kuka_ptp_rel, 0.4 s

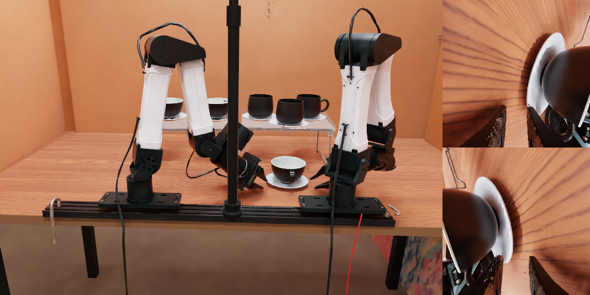R joints -45 88 17 -37 -52 -20, 162 -226 31, 45 67 -59, -35 -47 -81, 21. L joints -68 101 19 43 -11 -98, 162 -65 26, 47 -64 -61, 35 -50 80, 22. Camera -806 8 443, 95 5 -31, 5 -100 0

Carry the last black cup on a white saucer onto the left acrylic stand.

R: PTP_REL {A1 3.77, A2 5.42, A3 -2.33, A4 12.30, A5 -0.54, A6 5.71}
R: GRIP(22.0)
L: PTP_REL {A1 0.38, A2 5.01, A3 1.79, A4 3.11, A5 0.32, A6 0.24}
L: GRIP(22.6)
